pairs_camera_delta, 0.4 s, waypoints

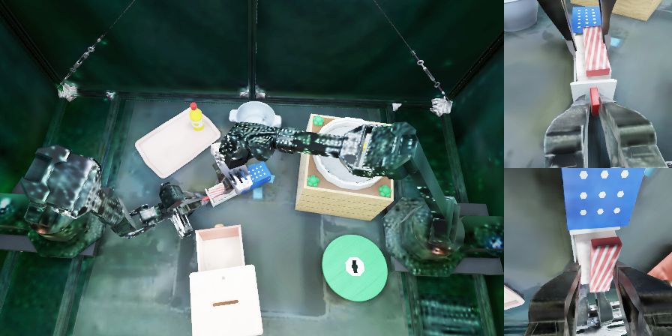R -74 49 940, -19 59 78, 51 74 -43, 33. L -133 90 953, 83 -26 49, 47 81 -36, 7. Camera 927, 1 -41 -91

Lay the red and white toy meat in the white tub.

R: position x=+0 y=+0 z=+2 rotation rx=-0.4 ry=+0.0 rz=+0.1 grip=-33 | L: position x=+0 y=+0 z=+0 grip=-7
